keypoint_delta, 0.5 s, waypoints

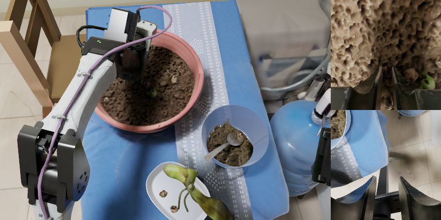R 306 617 166, 9 87 48, 98 0 -19, 31. L -94 726 462, 22 85 48, 92 -1 -40, 14. Camera 824, -2 90 44, 100 2 0

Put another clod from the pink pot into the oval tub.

R500500500504500499496500501 L499461483499489519512489513
